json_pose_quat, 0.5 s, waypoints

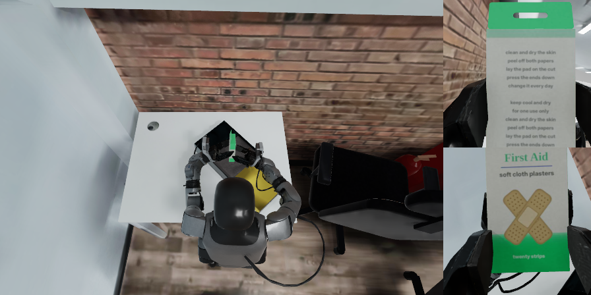R 317 6 201, 14 87 47, 93 4 -35, 58. L 327 21 228, 22 -86 47, -93 -4 36, 64. Camera -133 34 1103, 46 3 -89, 5 -100 -1
{"right": {"position": [0.317, 0.006, 0.201], "rotation": [0.677, -0.453, -0.249, -0.524], "gripper": 0.058}, "left": {"position": [0.327, 0.021, 0.228], "rotation": [0.655, 0.464, -0.227, 0.552], "gripper": 0.064}}

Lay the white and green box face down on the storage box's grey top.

{"right": {"position": [0.318, 0.007, 0.201], "rotation": [0.679, -0.452, -0.248, -0.522], "gripper": 0.080}, "left": {"position": [0.327, 0.020, 0.229], "rotation": [0.654, 0.466, -0.226, 0.551], "gripper": 0.057}}
